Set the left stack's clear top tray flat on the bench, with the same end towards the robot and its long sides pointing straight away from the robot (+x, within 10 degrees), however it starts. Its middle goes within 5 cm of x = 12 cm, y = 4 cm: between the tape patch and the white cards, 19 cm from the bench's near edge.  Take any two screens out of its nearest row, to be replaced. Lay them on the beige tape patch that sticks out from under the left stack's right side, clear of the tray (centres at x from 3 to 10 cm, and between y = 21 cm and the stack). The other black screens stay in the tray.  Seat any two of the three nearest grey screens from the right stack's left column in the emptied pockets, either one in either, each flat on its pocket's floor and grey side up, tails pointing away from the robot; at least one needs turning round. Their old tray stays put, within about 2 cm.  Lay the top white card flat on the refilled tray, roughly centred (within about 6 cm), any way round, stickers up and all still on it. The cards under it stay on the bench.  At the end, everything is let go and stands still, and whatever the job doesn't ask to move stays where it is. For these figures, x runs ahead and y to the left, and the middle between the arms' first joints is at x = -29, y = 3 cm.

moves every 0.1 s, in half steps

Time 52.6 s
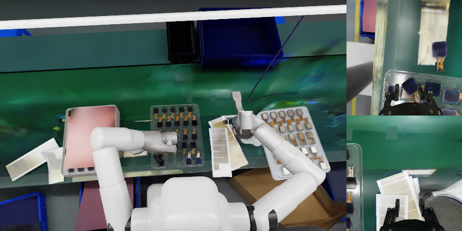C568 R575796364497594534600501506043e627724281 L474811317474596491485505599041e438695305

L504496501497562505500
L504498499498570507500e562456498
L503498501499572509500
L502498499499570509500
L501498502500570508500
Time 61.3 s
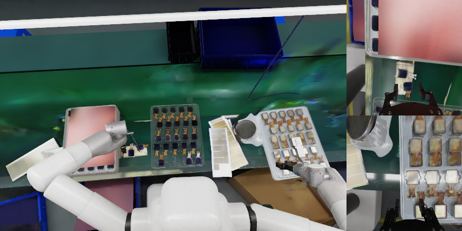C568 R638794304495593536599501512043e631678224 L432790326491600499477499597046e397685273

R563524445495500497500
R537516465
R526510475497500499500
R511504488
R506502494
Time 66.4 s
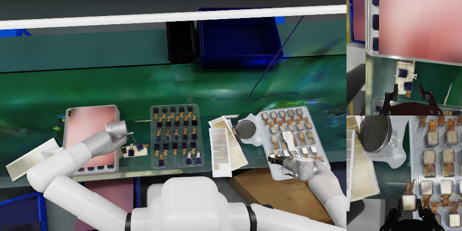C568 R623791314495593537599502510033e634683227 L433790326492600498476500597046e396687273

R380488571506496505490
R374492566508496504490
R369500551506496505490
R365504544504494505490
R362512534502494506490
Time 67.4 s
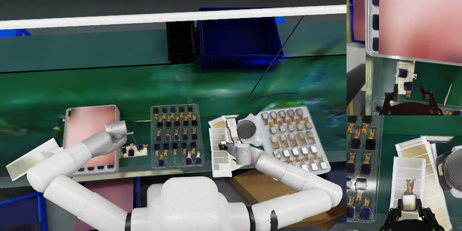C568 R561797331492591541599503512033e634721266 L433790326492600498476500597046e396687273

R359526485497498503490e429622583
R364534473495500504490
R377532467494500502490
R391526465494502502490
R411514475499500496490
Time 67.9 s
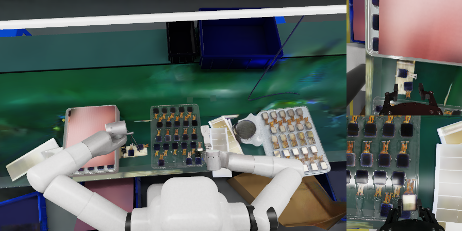C568 R532806322492593536599505509033e614735289 L433790326492600498476500597046e396687273

R419508481503500495490e401432621
R412512473503502495490
R404516467501502496490
R413516468501500496490
R429514474501500496490e392482538
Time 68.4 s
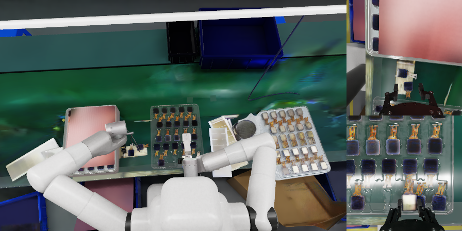C568 R511811313497594534600501505033e587726311 L433790326492600498476500597046e396687273

R453510483
R470506490
R488502495
hold
hold
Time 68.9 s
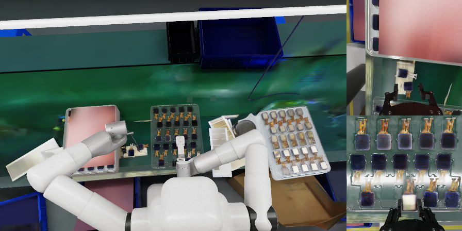C568 R506812311497594535600501506033e579725313 L433790326492600498476500597046e396687273

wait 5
R500504500498500507490
R498508501498500515490
R504508499498502515490
R505508494498502515490
R501508496500500519490
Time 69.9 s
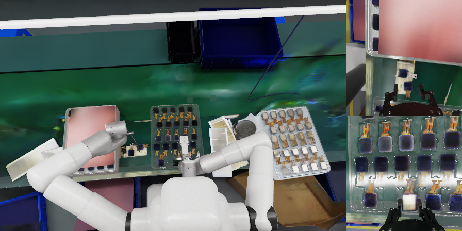C568 R505813312486593535599513505033e585726311 L433790326492600498476500597046e396687273

R505510494498500515490
R507508496
R503506497
R499506496
R499508498
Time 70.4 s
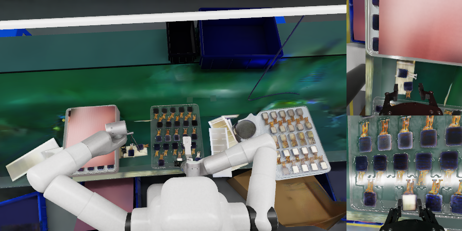C568 R506814311482592534598518505033e589727310 L433790326492600498476500597046e396687273

R499508498
R499506498
R497506499
R497506499
R497508499
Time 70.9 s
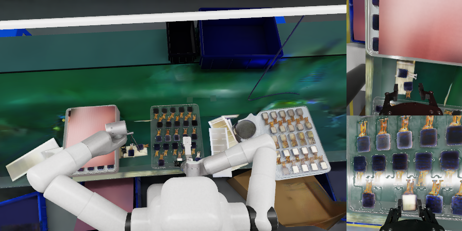C568 R506815311482592534598518505033e589728310 L433790326492600498476500597046e396687273

R500500500
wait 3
R502498499
R506498498
R506500500499500498490
R504500499501500496490
R502502499500500487490
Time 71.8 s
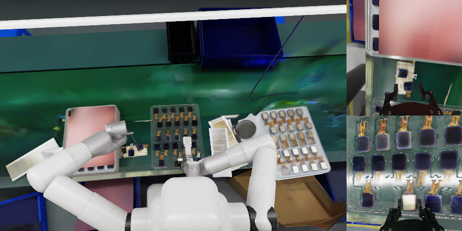C568 R507815311484593534599515505033e588728310 L433790326492600498476500597046e396687273

R500504500500500481490
R496504501502500479490
R494504502502500479490
R494502502501498489490
R494500502
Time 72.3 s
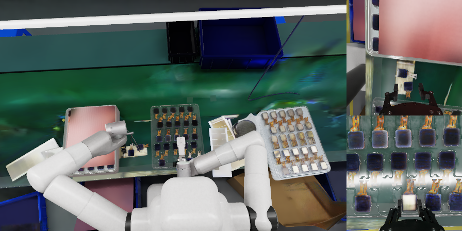C568 R507816311498594535600500505033e578728312 L433790326492600498476500597046e396687273

hold
hold
R498498501500500500514
R498498501500500500510
R498498501500500500507
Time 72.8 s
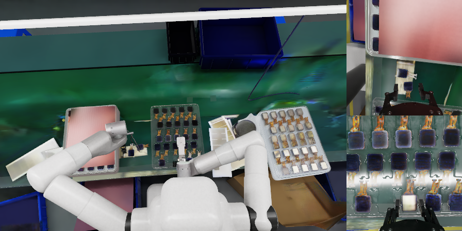C568 R506816311498594535600500505042e578727312 L433790326492600498476500597046e396687273

hold
R500486500
R500474500e496476508
R511466507e511468507
R522464518504498501500
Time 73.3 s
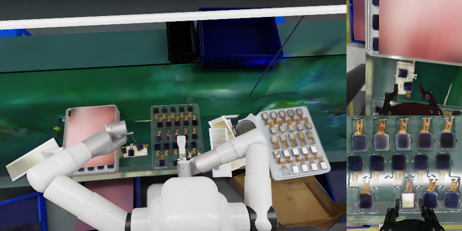C568 R508811312498594535600500505042e581723313 L433790326492600498476500597046e396687273

R553472536505496503500
R577476552505494503500
R605476568507496502500
R613472574508494504500
R620472576507496502500
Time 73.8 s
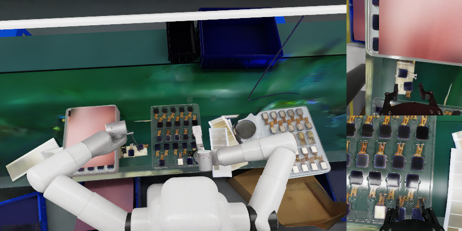C568 R528805326491592538599504514042e605712304 L433790326492600498476500597046e396687273

R620472576507498502500e621474410
R622472571507498502500e613486398
R626474562505500503500
R632474553
R633472551504504501500
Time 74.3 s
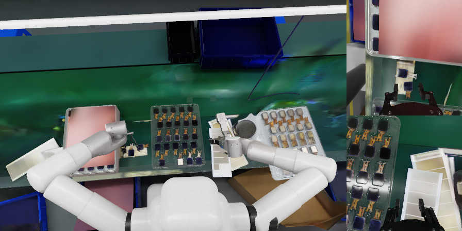C568 R557799341487590541598505520042e629706281 L433790326492600498476500597046e396687273

R635472544e553498396
R638472535e543504401
R639476522497506499500
R639478516497508497500
R639472518499508498500
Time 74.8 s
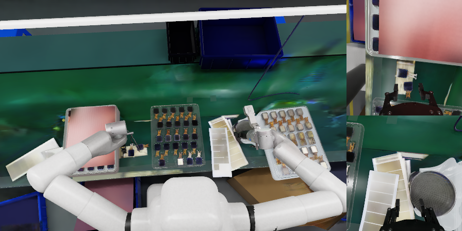C568 R590793347488591540598505519042e638706259 L433790326492600498476500597046e396687273

R638474514497508499500
R639486503497508497500
R638496493496508495500
R629514477494508495500
R618522470494508495500
